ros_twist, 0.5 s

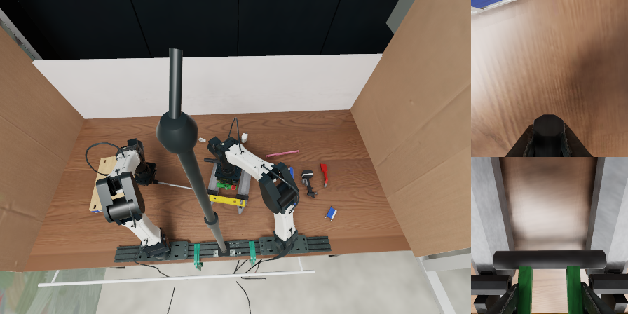R 263 -28 115, -8 3 -100, -23 -97 -1, 42. L 303 331 73, 2 0 -100, 97 -24 2, 18. Camera -149 -35 1010, 51 -3 -86, -5 -100 0

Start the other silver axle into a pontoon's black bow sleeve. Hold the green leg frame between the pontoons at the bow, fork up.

right_twist: {linear: {x: -0.003, y: 0.000, z: -0.043}, angular: {x: -0.02, y: 0.07, z: 0.03}}
right_gripper: {position: 0.000}
left_twist: {linear: {x: -0.005, y: -0.010, z: 0.006}, angular: {x: 0.00, y: -0.02, z: 0.02}}
left_gripper: {position: 0.000}
